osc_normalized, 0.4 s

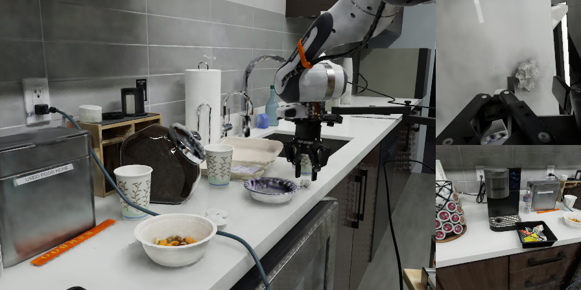R 326 -519 37, -1 2 -100, -85 52 2, 49. Camera 380 620 372, 17 -96 -21, -98 -18 0

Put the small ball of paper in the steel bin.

[0.000, -0.001, -0.066, 0.000, 0.000, 0.000, -0.11]
